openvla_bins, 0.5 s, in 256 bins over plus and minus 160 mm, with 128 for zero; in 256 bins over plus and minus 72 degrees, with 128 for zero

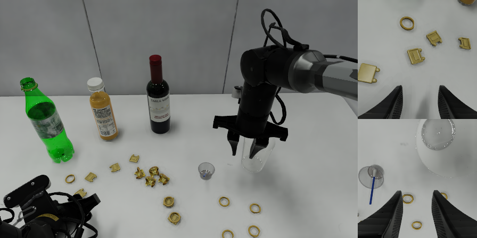R 143 68 574, 0 72 69, 96 19 -19, 29. L -216 190 547, -3 8 100, 84 -54 7, 37. Camera 561, 0 -72 -69

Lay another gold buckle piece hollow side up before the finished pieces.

128 128 128 128 128 128 75 98 137 131 141 97 155 94
